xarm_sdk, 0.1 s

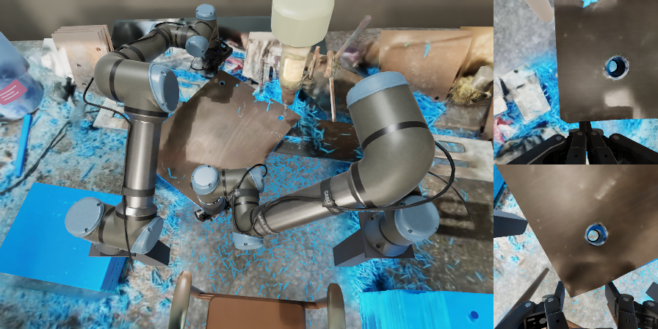R 67 114 17, 0 -1 -100, 46 -89 1, 56. L 752 166 20, 0 0 -100, -80 60 0, 1. Camera -228 -15 1005, 45 2 -89, 1 -100 -2
right.set_servo_cartesian([67.2, 114.1, 16.6, 179.7, 0.1, 27.1])
right.set_gripper_position(540)
left.set_servo_cartesian([751.5, 166.1, 19.6, 179.8, 0.2, -127.2])
left.set_gripper_position(6)

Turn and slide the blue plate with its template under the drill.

right.set_servo_cartesian([69.8, 116.7, 16.4, 179.6, 0.0, 26.3])
right.set_gripper_position(533)
left.set_servo_cartesian([751.5, 159.0, 18.5, 179.8, 0.2, -128.1])
left.set_gripper_position(0)
